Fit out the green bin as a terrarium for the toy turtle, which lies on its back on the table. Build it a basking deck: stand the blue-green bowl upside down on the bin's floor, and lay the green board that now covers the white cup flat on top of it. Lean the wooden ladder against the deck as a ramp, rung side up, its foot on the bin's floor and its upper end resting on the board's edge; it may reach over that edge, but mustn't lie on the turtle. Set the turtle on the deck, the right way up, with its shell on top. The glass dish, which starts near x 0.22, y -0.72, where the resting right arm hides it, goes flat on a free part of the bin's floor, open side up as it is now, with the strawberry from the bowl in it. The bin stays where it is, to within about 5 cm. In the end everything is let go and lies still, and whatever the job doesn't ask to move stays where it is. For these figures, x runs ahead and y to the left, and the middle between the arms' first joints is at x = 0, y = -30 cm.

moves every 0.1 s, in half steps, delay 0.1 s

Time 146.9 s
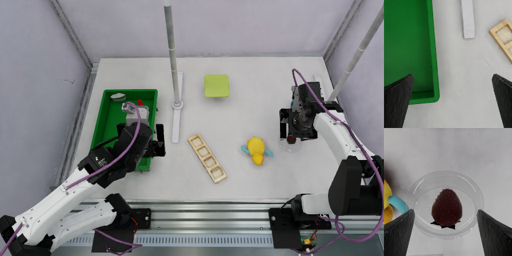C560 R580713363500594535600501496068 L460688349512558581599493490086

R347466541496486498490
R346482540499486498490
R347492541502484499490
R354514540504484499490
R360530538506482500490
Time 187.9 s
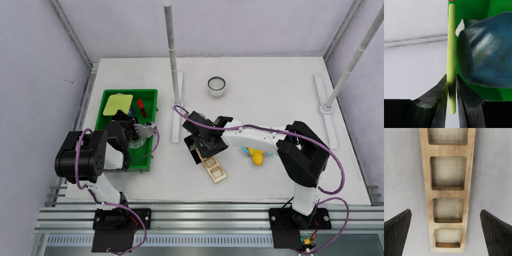C560 R505727351482593530587501549075 L423714395503521598504598479010

R540446494509508498500 L500502500500498500540
R564446491516514497500 L500502500498498501512
R606454490527526495500 L500502500498498501508
R638468487536536490500
R666486489542544487480 L500502497
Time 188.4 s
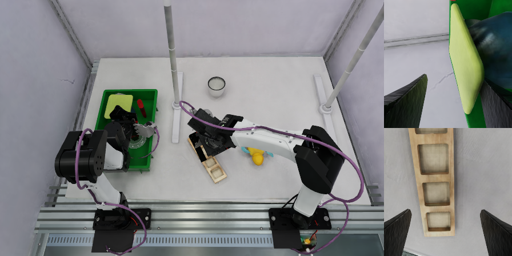C560 R513718350484591538590497544075 L423714395502521598504598479055

R673490497550548488480 L499502496
R663496506552548492485 L498500483
R652500512553548493500 L499496469
R621512519544542496500 L500492457499502498500
R598524520537536497500 L503480458
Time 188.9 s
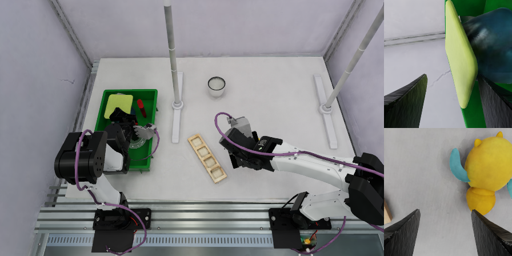C560 R541718346501579562596483521055 L422715392502522598503598478055

R564522518527526497500 L503482468499504498500
R541518517520520498500 L504490478495504497500
R523508514514514501500 L507496483490508495500
R518504511511510504500 L510502484488510495500
R521508506508510501500 L517496480485516492500
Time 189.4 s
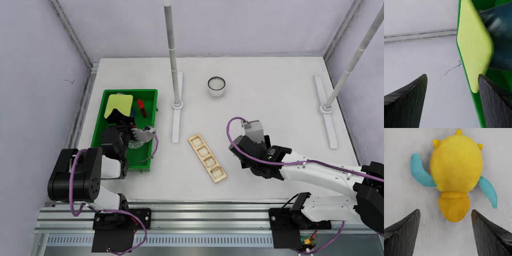C560 R549720348508571570598480508055 L423709388503519598503598481055

R523508501504508499500 L526490478484522490500
R521506503504508499500 L544474472484534485500
R520508501504508499500 L560462468486544481500
R518506500503506497500 L586444464487558474530
R511504501 L605428458489570467530
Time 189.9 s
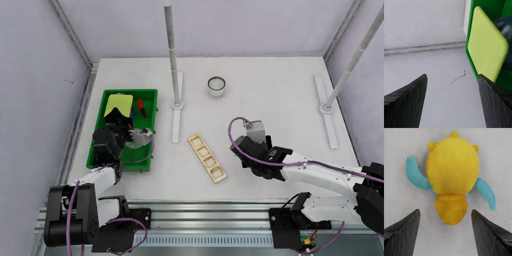C560 R551721349509570571598481506055 L426701383514519597504598480055

R506500500 L623420452490580461522
L635414445490588458500
L640414441491592457500
L638408439493592458500
L626410440495584461500
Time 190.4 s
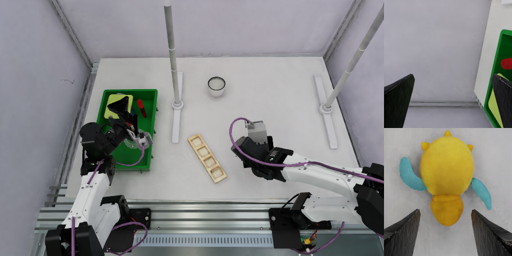C560 R552721349511568572598480504055 L447680376560507580514597482085

L617406442498578464500
L595418451500564470500
L572430461500550476500
L544448474500534484500
L527460482499522490500
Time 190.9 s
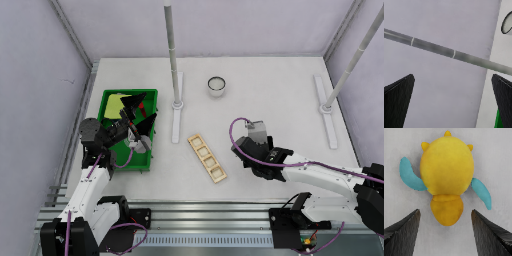C560 R552721349511568572598480504055 L464667368586493551523594476085

L515472490498512494500
L509482492496508495500
L507488496495506497500
L506488498496504498500
L504490499496504498500
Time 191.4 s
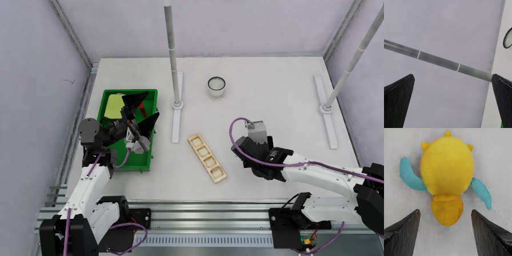C560 R552721349511568572598480504055 L466664366588490546524594476085

L503494500496504498500
L502502499493502498500
L501506502494502500500
L501504502
L498504501
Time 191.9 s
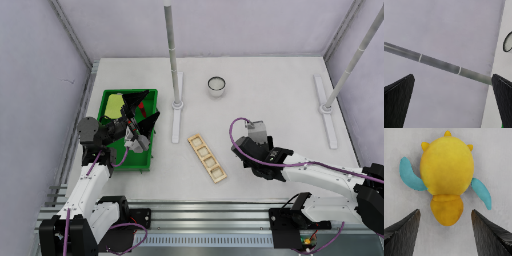C560 R552721349511568572598480504055 L467663366589489544524594475085

hold
hold
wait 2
R501506502
R503510503
R504522507
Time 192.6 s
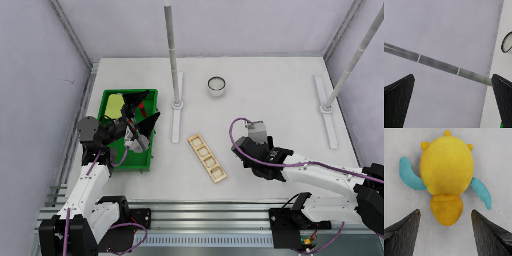C560 R552721349511569572598480504055 L467663366589490544524593474085

R503532513
R502540520
R496542522501494504500
R490532522502492506500
R483522520504492507500
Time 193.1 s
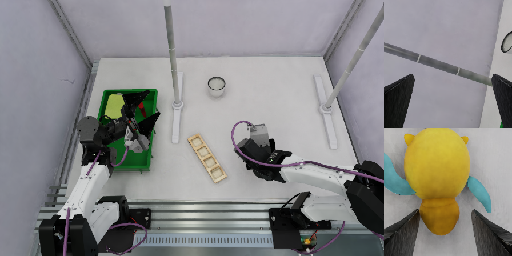C560 R556728349515569571597477502055 L467663366589490544524593473085

R479508519504492507500
R479502516504492507500
R482500510502494506500
R485500508502496506500
R487500506501496504491
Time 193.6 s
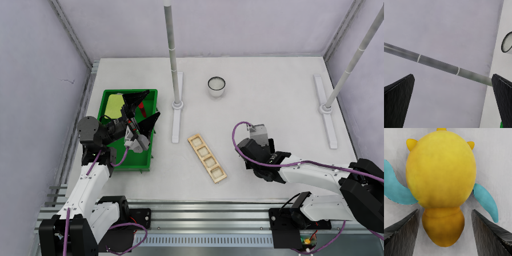C560 R556730351513568572597478504055 L467663366589490544524593473085

R487500506501496504491
R488500505501496504488
R491502502500498503494
R496502501498498501490
R497500500498498501493
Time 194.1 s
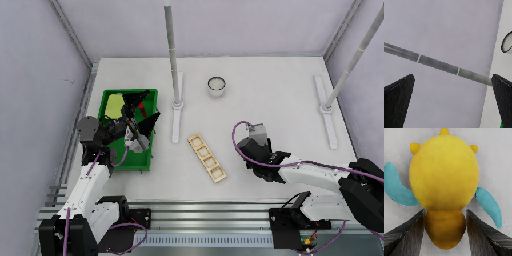C560 R554730352510568573598480505043 L467663366589490544524594474085

R497490500498500501477
R499478498498500501477
R493454498494500505477
R486430499492500509490
R467402505483500523490
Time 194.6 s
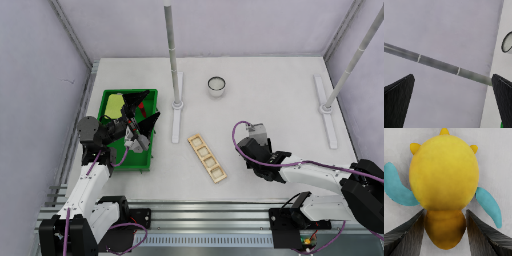C560 R554730351510569572598480506043 L467663366589490544523594474085

R451388505474502534490
R434382497457502548490
R419384486444500560490
R407388476430498569490
R396392467420496576490
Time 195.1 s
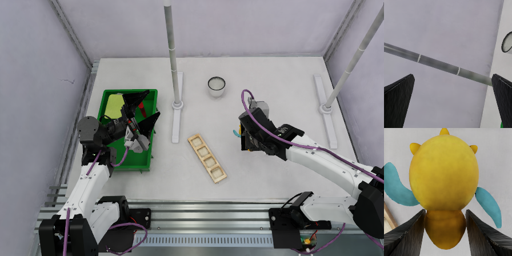C560 R544709356493578562600503507043 L467663366589490544523594474085

R389390459417494581490 L503502497
R382384454415494585490 L506502498
R380376451415494588490 L521500484500508500500
R378366453414494590490 L536500474500516500500
R382360454418496588490 L561500451499528498500
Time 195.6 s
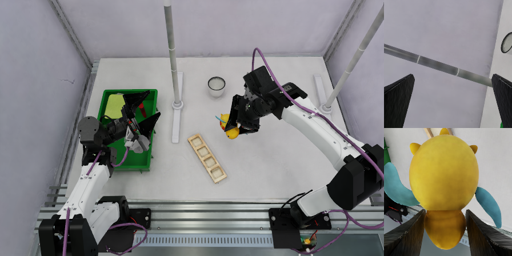C560 R524688358451584523585552494043 L468663365590490543523594474085

R387356456419496587490 L581500434500536500500
R401360460427496580490 L591498425500542500500
R410364467433496575490 L591494425500542500500
R429380477448498562490 L569500445497532500500
R444394485461498550490 L552500462497522500500
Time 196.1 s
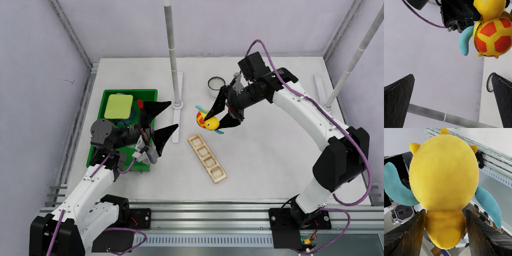C560 R506672355419558493557575466043 L484663353598490519516594469085

R463416485476496537490 L528500483498510501500
R474438483483494526490 L514496495
R483454480489492518490 L504492502
R487464479492492512490 L501492504
R490470480494492511490 L501490504
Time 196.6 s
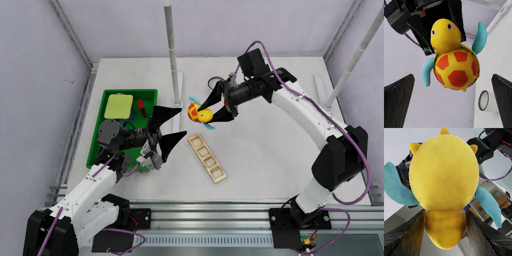C560 R502664355411545490544578456043 L489664349599491510512594467085

R490472480495492510490 L501490504
R491474484497492508490 L501488504
R495480488498496507490 L500486503
R499484496 L500486503
R500490500 L500488500
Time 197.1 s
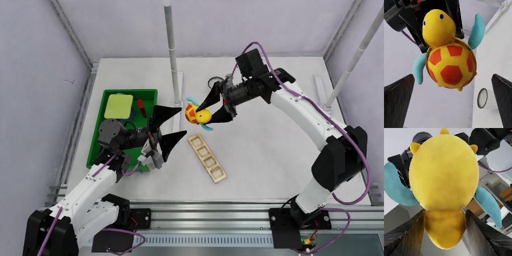C560 R500661353410541485543578455043 L489665349599491512512593466085

R500494500 L500492500
R501494502 L500496497
R501496502 L500496497
R503496500
hold
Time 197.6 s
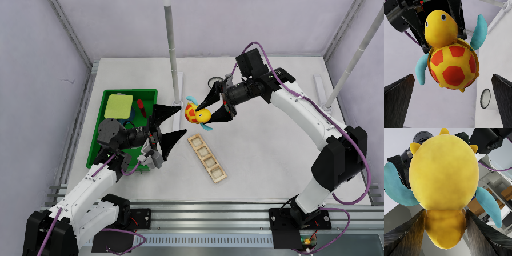C560 R500660353409540485542578454043 L489663350599491512513594467085

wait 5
L505502503
L512502508501502502500
L523504514504502505500
L527504522507502505500
R500504503 L526504520507500505500
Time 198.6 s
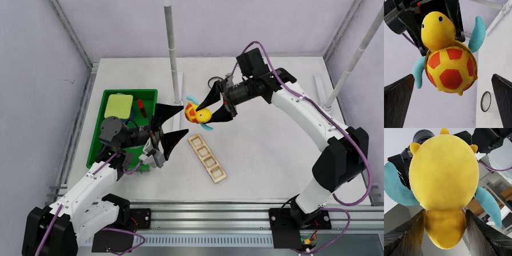C560 R500660353409539485542579455043 L491663350599491511512594468085

R500504503 L522508518
R500504503 L517506517
R500504503 L516506515
L516504515
L515504514
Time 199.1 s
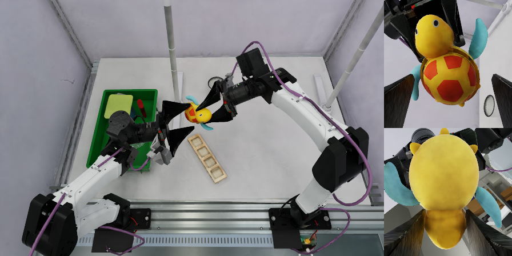C560 R500660353409539485542579455043 L496664352599493509510595470085

L513500512
L509500511
L505498509
L502496506503498500495
L501494504506498500495
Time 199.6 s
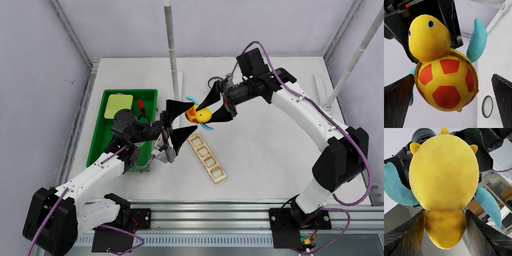C560 R500660353409539485542579455043 L498665354599494510509595469085

L500496503503500500490
L500500503501500502493
L500502503500500500490
L500502500500500500494
L500504500498500501490
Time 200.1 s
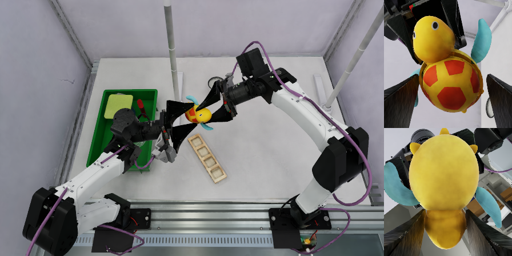C560 R500660353409540485542579455043 L498664354599493510509595471072

L500502500498500501493
L500504500498502501476
L502504499498502501477
L500504497498502501477
L500504497
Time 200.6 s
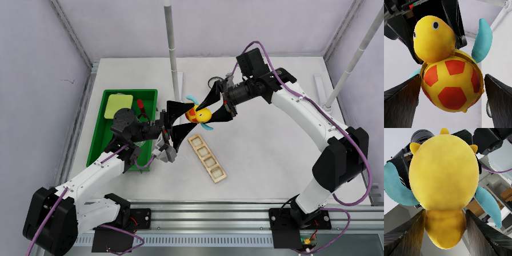C560 R500660353409540486542579455043 L498664354599493510509595471069

L500504497
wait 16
R499500498500500500514
R499500498499500498511
R506496500500500500511 L496502495
R511494501 L487492498
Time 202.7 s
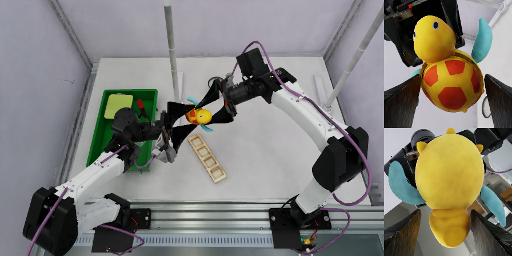C560 R500660353409540486542579455054 L498665354599495509508595469069

R530488503502500499500 L471492491503496497490
R544482504503498497500 L454492484502494496490
R568488504512498489500 L433498487496486495490
R581500501518498481500 L421506492486480496490
R605528492531496465500 L407522515469468498490
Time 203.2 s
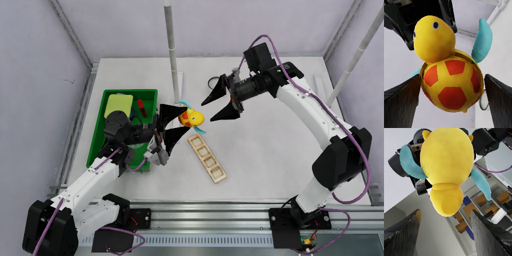C560 R506658355410542488542580459054 L491665352599495512508594468069

R623550488544498450500 L397536535453458498490
R645570486558498436500 L391552558436444497490
R661578480570498425500 L390564575424436498490
R671578477580496419500 L393566587417430496490
R679586476582496414500 L389556601416424499490
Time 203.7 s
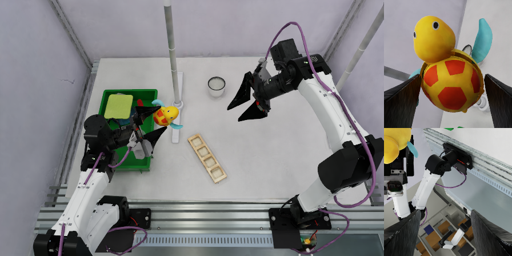C560 R528665357424565506563576481054 L471672359592503539520581445069

R681590487582498412500 L387548608421420501490
R681592500582498412500 L384554610419418502490
R675584514581500413500 L383558606418418503490
R669574522580500416500 L377554603419416505490
R649556526574500424500 L376546601423414507490
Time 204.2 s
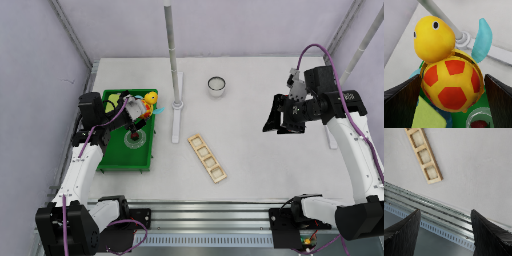C560 R558680351458581541590542510054 L453684379568534565549544425069

R633544530567500433500 L375546600424414508490
R600526532552500447500 L376548596424414508490
R577516530540500457500 L377548590427414508490
R549506529525500470500 L384544581433420509490
R533502522515502481500 L392542568439426509490
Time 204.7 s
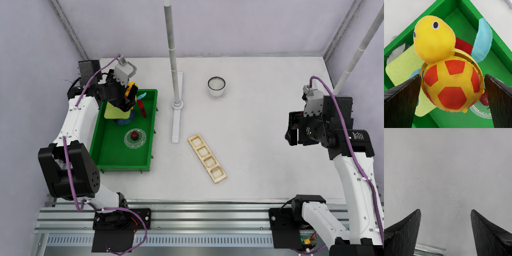C560 R576688352481572566598508519054 L433694399537570561580510440069

R523500517509504486500 L410534550450438510490
R521502511508506491500 L427528535460448509490
R518504508505506493500 L448516517473462508490
R517506507505506493500 L462502512485472508490
R514504504503506495500 L473492508497482508490
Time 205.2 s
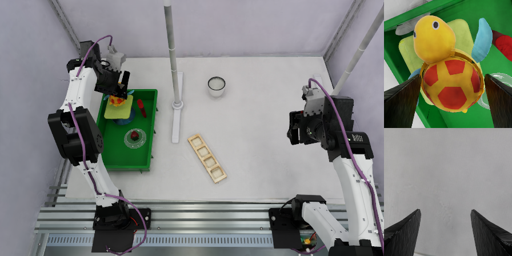C560 R578688354483570569598503521054 L421703408519588543594497465069

R508502503502504496500 L478486511502486509490
R504500502 L479484516507490508490
L480482520509492508490
L480484523509492508490
L481484524509494508490
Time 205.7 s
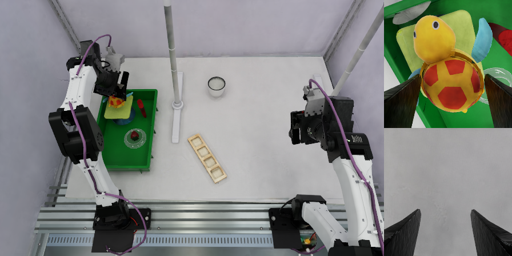C560 R580688355486569571598500519054 L420703406517590540595496469069

L483486523509494508490
L489490518508496506490
L492498512505498503490
L497498508
L500500506
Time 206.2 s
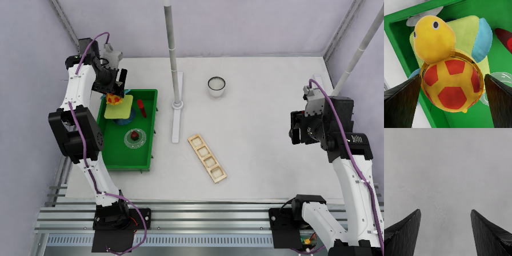C560 R580688355486569571598500518054 L418702408513589543596500472069

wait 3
L503502497
L503502497
L503502497
L503502497
L503502497
hold
L503506497
L502510499
L502522499
L502534499
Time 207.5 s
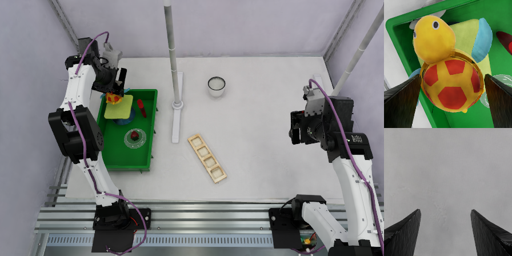C560 R580688355486570571598500518054 L418701409513589545596501472069

L502540499
L501536502500502497490
L501524504
L501516504
L501512502
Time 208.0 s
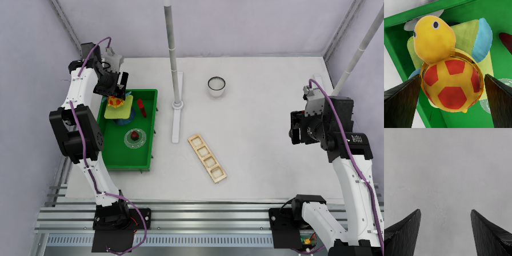C560 R580688355486570571598500518054 L418707409513589544596500472069

L501508502
L502508499
L502508496
L502508496499502498514
L502506496499502498513
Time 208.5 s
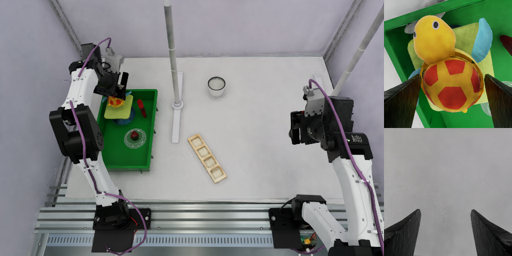C560 R580688355486570570598500518054 L418708409513589545596500472069

L500492494499502498512
L498482491
L498460486
L497438481
L510420478500498503500
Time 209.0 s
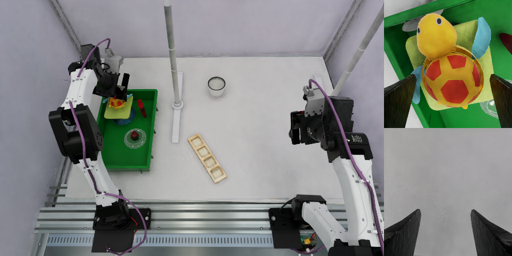C560 R580688355486570570598500518054 L418707409514589544596498472081

L522410473501494504500
L554426452498484504495
L580434437497474505495
L615454422497466505500
L632482411495458504500
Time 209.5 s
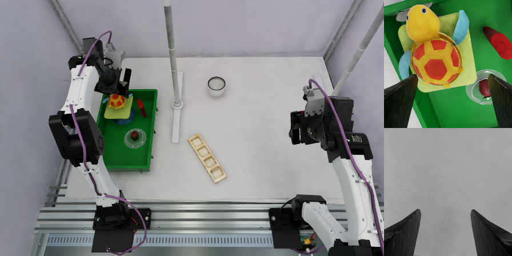C560 R580688355486570570598500518054 L425698404512589544597499476077

L635514408491448502500
L633530418494442502500
L629538429498438501500
L629542432501436502500
L627538436504434502500
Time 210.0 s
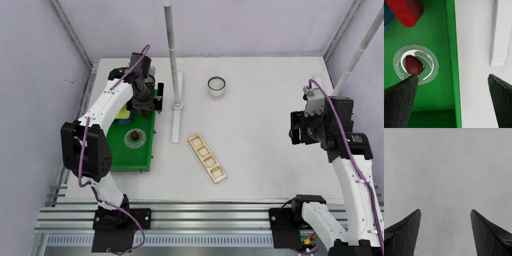C560 R580688355486570570598500518054 L456705386504593536600498495077

L628538440506434500500
L625544443504434502500
L621562441500434503500
L609576442497438505500
L600570447498442507500
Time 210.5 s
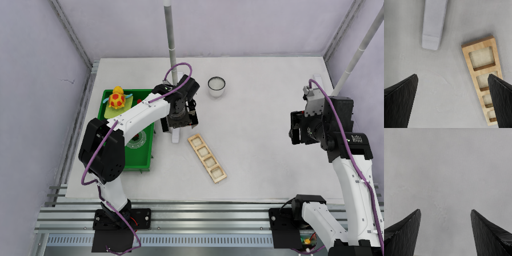C560 R580688355486570570598501518054 L485715372497594533598496522077

L576552462502450506500
L562538477507456505500
L532524491508466506500
L516514500509474508500
L502502506509482508500
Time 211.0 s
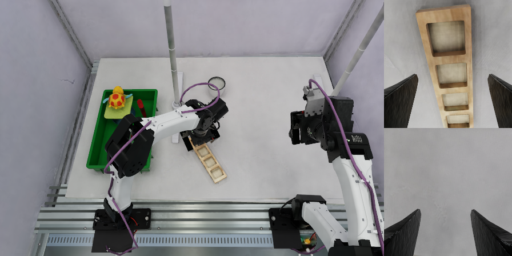C560 R580688355486570570598501518054 L501728363490596527591498542077

L496492511509488508500
L494488511509492508500
L492488512508496509500
L494488511509498511500
L492488509509498511500
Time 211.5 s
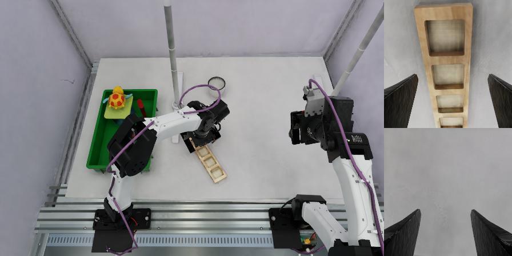C560 R580688355486570570598501518054 L502729363489596526588497547077

L491490508508498509500
L489496502504498507500
L489500496501500507500
L493500498
hold
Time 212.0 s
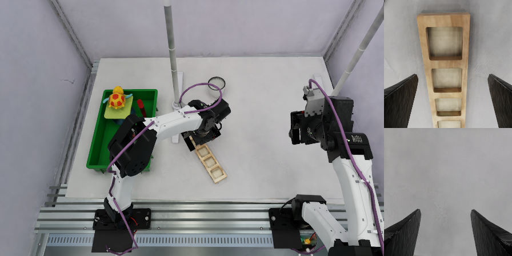C560 R580688355486570570598501518054 L501728365486594530588498548077

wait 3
L500508497
L500514494
L499522493
L496528490
L494534490
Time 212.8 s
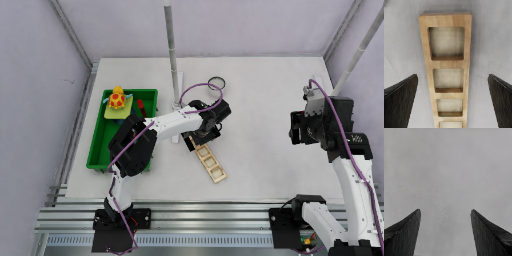C560 R580688355486570570598501518054 L501728364485594531588498548077

L492534488
L493530492
L496528493
L498528494
L496526493
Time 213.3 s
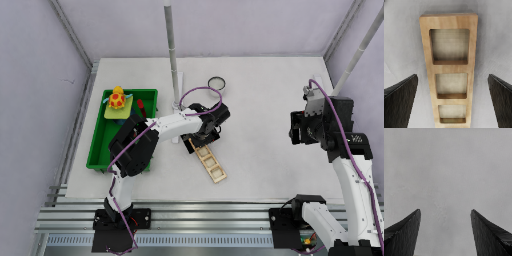C560 R580688355486570570598501518054 L500731364485594531588499548077

L493522492
L495518494
L495514494
L495514494
L493514492
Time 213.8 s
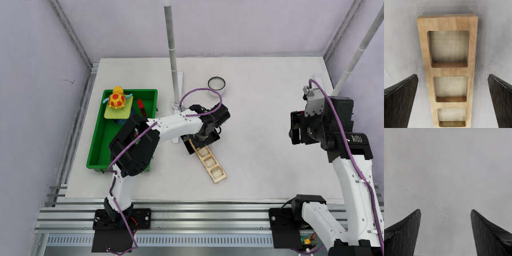C560 R580688355486570570598501518054 L500732364485594531588498548077

L495512494
L499506496
L502502499
hold
hold
